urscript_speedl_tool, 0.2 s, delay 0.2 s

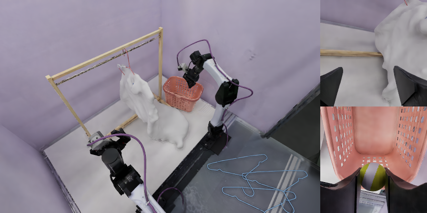R 217 760 836, -37 91 20, 42 -3 91, 35. L -218 644 355, -43 10 90, 76 -50 42, 88. Camera 990, 0 77 64, 100 0 0

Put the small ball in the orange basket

speedl(in_tool([-0.002, 0.018, 0.027, 0.02, 0.01, 0.02]), a=5) # right
rq_move(255) # right
speedl(in_tool([0.000, 0.000, 0.000, 0.00, 0.00, 0.00]), a=5) # left
rq_move(0) # left
